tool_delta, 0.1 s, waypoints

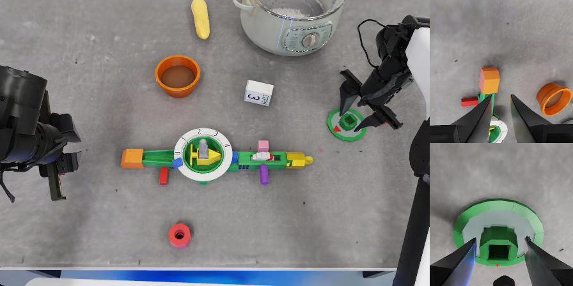R 317 688 420, -22 97 -13, 51 0 -86, 44. L -225 543 275, 15 90 40, -18 -38 91, 18. Camera 706, 1 89 46, 100 -2 0

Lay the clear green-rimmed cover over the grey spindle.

R499499500501500500456 L500500500500501500501
